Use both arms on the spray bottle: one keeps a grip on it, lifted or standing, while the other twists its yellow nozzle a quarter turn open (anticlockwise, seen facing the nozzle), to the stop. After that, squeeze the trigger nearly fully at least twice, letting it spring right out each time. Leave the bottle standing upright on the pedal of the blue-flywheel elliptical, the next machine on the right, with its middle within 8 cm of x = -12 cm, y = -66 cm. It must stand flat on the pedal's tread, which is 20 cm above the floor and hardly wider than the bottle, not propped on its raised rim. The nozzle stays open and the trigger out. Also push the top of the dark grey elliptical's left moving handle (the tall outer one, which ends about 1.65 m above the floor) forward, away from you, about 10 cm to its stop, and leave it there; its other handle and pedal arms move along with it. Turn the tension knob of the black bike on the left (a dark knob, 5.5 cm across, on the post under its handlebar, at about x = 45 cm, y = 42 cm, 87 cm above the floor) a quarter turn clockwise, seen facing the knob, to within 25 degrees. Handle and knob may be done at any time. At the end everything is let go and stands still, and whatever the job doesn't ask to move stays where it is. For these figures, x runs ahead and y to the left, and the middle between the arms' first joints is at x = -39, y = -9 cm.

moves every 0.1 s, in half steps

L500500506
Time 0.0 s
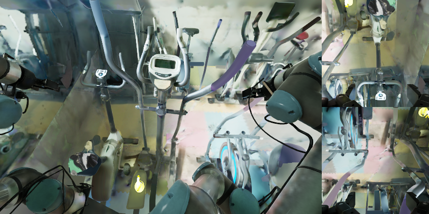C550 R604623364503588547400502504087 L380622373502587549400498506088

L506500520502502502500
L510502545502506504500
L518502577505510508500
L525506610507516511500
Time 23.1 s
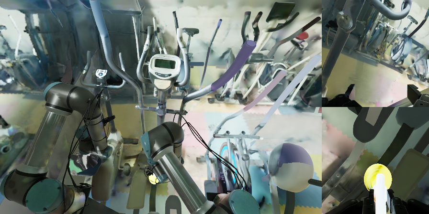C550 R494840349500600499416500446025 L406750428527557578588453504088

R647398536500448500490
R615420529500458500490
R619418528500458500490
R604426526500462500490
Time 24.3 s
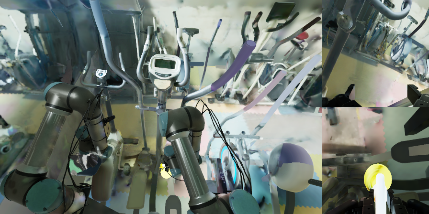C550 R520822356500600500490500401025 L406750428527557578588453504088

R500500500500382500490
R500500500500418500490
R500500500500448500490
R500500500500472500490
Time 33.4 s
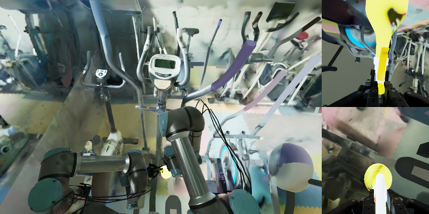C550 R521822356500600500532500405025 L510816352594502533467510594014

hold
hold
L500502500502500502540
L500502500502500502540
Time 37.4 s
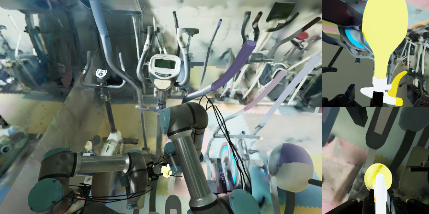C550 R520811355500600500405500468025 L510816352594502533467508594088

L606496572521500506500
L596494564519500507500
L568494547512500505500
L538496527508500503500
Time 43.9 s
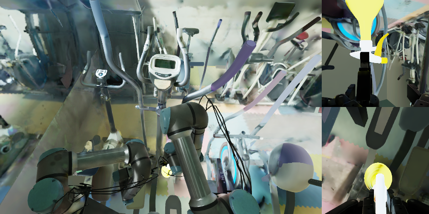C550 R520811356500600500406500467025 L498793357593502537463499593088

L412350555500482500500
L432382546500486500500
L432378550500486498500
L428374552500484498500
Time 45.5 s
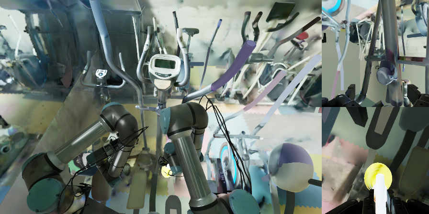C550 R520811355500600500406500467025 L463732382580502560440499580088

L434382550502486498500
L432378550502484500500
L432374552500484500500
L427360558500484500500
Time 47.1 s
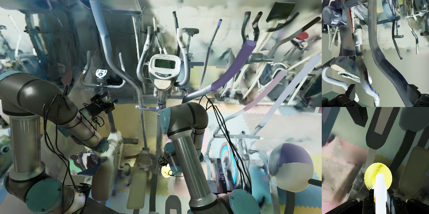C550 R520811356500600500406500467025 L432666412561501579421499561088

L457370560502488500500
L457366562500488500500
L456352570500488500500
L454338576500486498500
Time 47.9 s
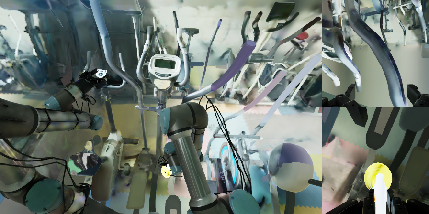C550 R520811356500600500406500467025 L423636427554501584416500554088

L465336581502488500500
L473372562500490500500
L471368565500490500500
L471362567500490500500
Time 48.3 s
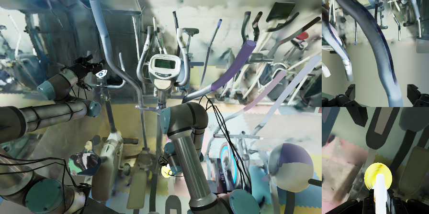C550 R520811356500600500406500467025 L420618436550501587413499550088

L470348575500488500500
L467336581502488500500
L473370562502490500500
L473368564502490500500
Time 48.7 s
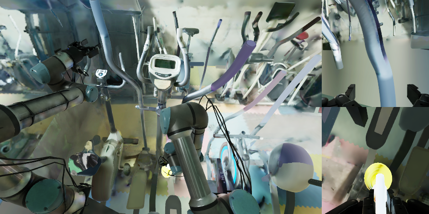C550 R520811356500600500406500467025 L416600445546500589411499546088

L471364567500490500500
L473368564500490500500
L475374560500490500500
L480408544500494500460
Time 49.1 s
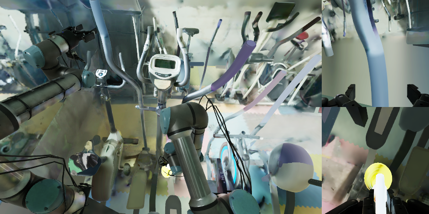C550 R520811356500600500406500467025 L414585453542500591409499542088

L486440529500496500460
L491468517500498500460
L495484508
L496492504500498500460
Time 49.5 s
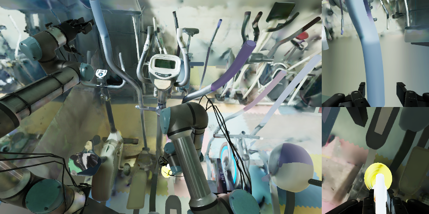C550 R520811356500600500406500467025 L412580456541500591409499541053

L498496502500500500468
L498498502500500500478
L498500500500500500478
L500500500500500500492
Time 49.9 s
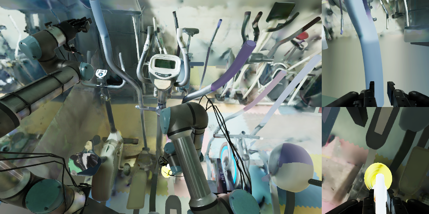C550 R520811356500600500406500467025 L412579456541500591409499541026

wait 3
R506502503
R523510514500502500490
R553524530502504500490
R586542547502508500490
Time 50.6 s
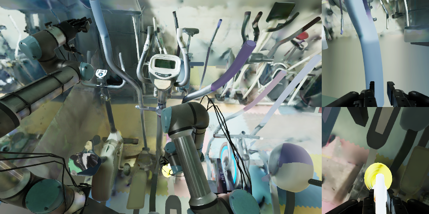C550 R523812357500600500405500468025 L412579456541500591409499541025

R625560562502512500490
R664576569502514500490
R700590568502518500490
R731602557502520498490
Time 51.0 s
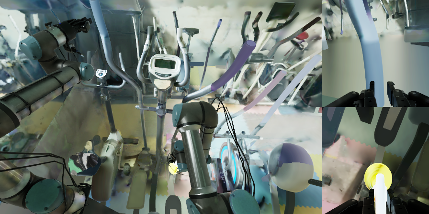C550 R538819364500600501404500472025 L412579456541500591409499541025

R686582537502516498490
R704590521502518498490
R719598500502518498490
R745610480502522498490
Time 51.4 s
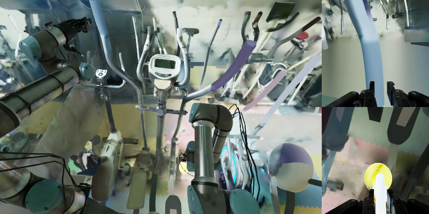C550 R566831369501600501402501481025 L412579456541500591409499541025

R697588476502518498490
R703594453500518498490
R703598429500520498490
R711606404500522498490
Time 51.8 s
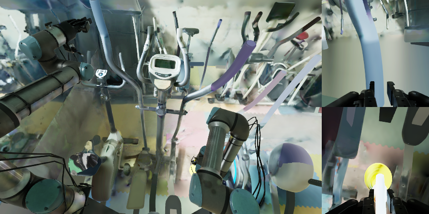C550 R592843365501600502401502489025 L412579456541500591409499541025

R664584416500518498490
R654584399500518498490
R639584388500518498490
R632586375500518498490
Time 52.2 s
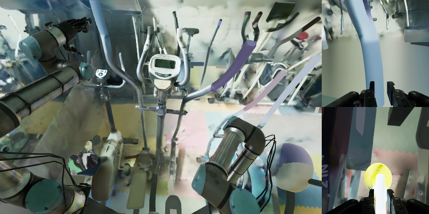C550 R612853353502600502400502497025 L412579456541500591409499541025

R620584368500518498490
R600576369500518498490
R577566383500516498490
R556552403500514498490
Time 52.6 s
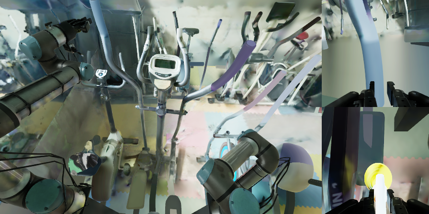C550 R625863338503600501400503504025 L412579456541500591409499541025

R536538429500510498490
R520524454500506498490
R510514473
R505508486
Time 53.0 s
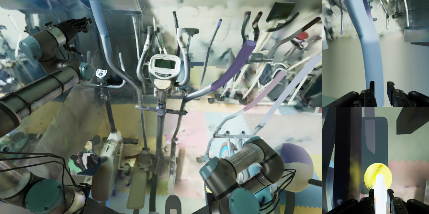C550 R628866331504600501400504508025 L412579456541500591409499541025

R501504492
R502504496
hold
hold
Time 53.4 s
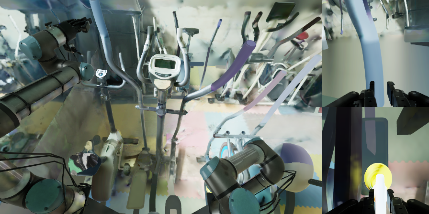C550 R629867330504600501400504508025 L412579456541500591409499541025

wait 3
R504520500
R512556497
R516574495
R514566495
R510548495
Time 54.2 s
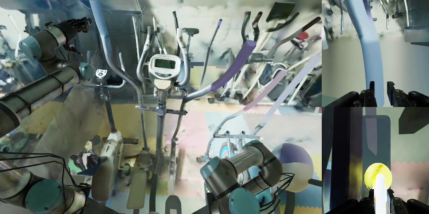C550 R630874330504600501400504508025 L412579456541500591409499541025

R504526498
R502514498
R500506500
hold
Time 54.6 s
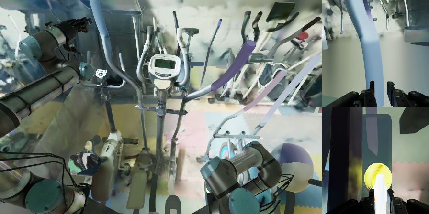C550 R631876330504600501400504508025 L412579456541500591409499541025

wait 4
R500502500
hold
R500504500
R500504500
R500506500
R500506500
R500506500
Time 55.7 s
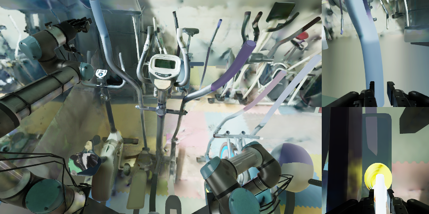C550 R631877330504600501400504508025 L412579456541500591409499541025

R500506500
R500504500
R500504500
R500500500
hold
R500498500
R500496500
R498494500
R498492500
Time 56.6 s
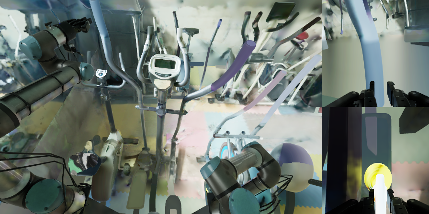C550 R630877330504600501400504508025 L412579456541500591409499541025

R500492500
R502494500
R502496500
R502496502
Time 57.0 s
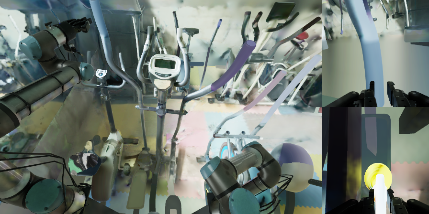C550 R630877330504600501400504508025 L412579456541500591409499541025

R502498502
R504498502500500500540
R502498502500502500540
R502500500500502500540
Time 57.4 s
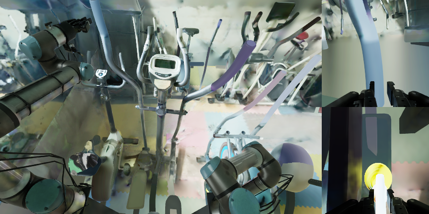C550 R631877330504600501400504508025 L412579456541500591409499541025

R500500500500502500540
R498480498500500500540
R498462498500498500529
R498422500500498500514
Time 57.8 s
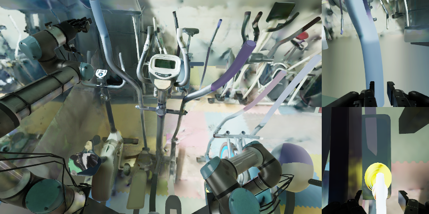C550 R631875330504600501400504509065 L412579456541500591409499541025

R500390500500498500509
R500378500500500500505
R500378500
R500410500
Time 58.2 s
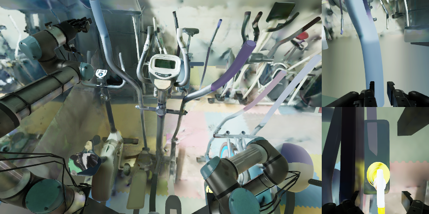C550 R631861330504600501400504508075 L412579456541500591409499541025

R500440500
R500466500
R500484500
R500492500
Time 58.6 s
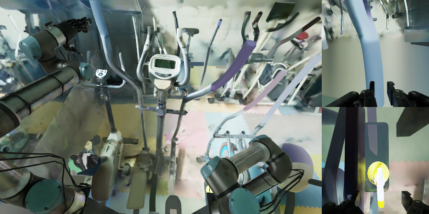C550 R631855330504600501400504508075 L412579456541500591409499541025

hold
hold
hold
hold
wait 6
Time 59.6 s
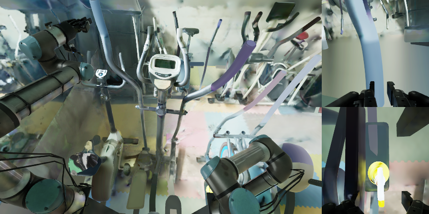C550 R631855330504600501400504508075 L412579456541500591409499541025

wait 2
L504500506
L511500511
L517498517
L522498520
L524498522
L526498522
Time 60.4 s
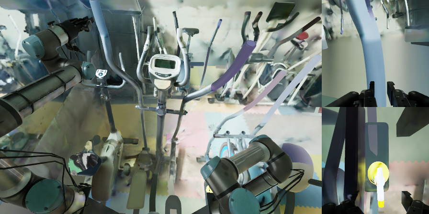C550 R631855330504600501400504508075 L414579458541500591409499541025

L526498522
L526498522
L526498524
L524498520
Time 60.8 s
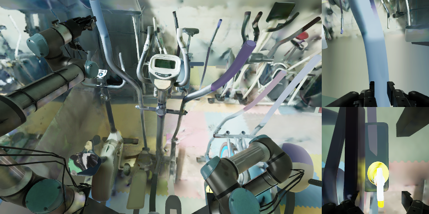C550 R630855330504600501400504508075 L417579461541500591409499541025

L518498521
L514500519
L510500519
L505502518
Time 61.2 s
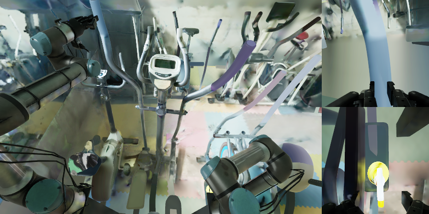C550 R631855330504600501400504508075 L419579463541500591409499541025

L506502520
L506502520
L504502524
L504504526
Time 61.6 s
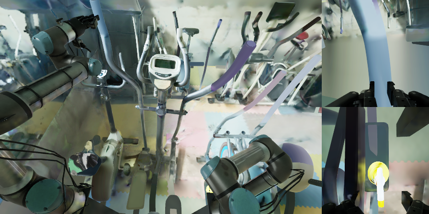C550 R631855330504600501400504508075 L419579465541500591409499541026

L504504530
L507506532
L507506534
L507506534
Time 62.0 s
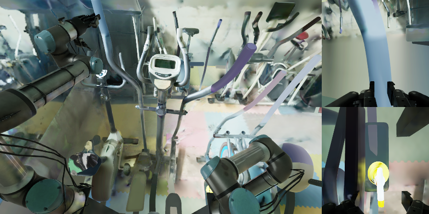C550 R631855330504600501400504508075 L420579468541500591409499541026

L507508534
L507508534
L505508534
L505508536
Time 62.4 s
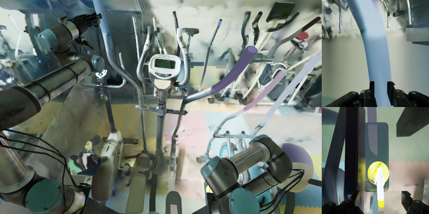C550 R631855330504600501400504508075 L420579472541500591409499541026

L504508528
L504508528
L504510528
L506510530
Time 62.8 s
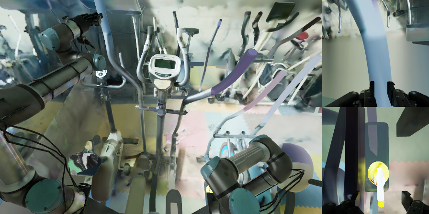C550 R631855330504600501400504508075 L421580476541500591409499541026

L507510532
L507512534
L506510528
L504512528
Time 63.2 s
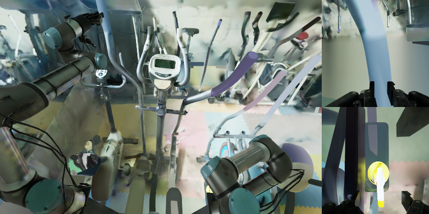C550 R631855330504600501400504508075 L421580479541500591409499541026

L504512530
L505512532
L507514534
L507514534
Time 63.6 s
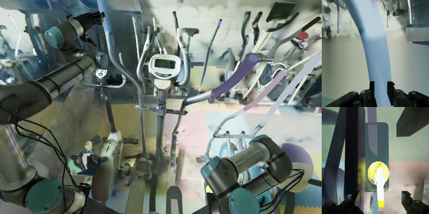C550 R631855330504600501400504508075 L422581482541500591409499541026

L506514530
L504514528
L504514526
L504514524
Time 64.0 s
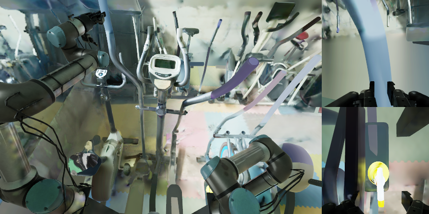C550 R631855330504600501400504508075 L422582485541499591409499541026

L504514522
L504512520
L503512516
L503512514
